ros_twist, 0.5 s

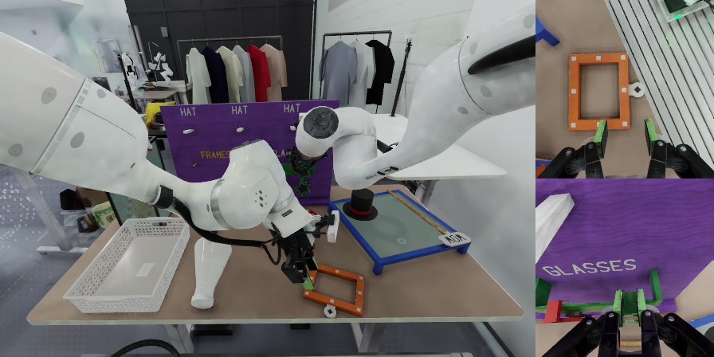R 681 -125 216, 81 -2 -59, -3 -100 -1, 15. L 309 -97 81, -16 -39 -91, -93 37 1, 46. Camera -74 -17 558, 88 2 -48, 1 -100 -4

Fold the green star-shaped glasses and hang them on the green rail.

right_twist: {linear: {x: -0.001, y: 0.001, z: 0.000}, angular: {x: 0.00, y: -0.01, z: 0.00}}
right_gripper: {position: 0.030}
left_twist: {linear: {x: 0.000, y: 0.000, z: 0.000}, angular: {x: 0.00, y: 0.00, z: 0.00}}
left_gripper: {position: 0.047}
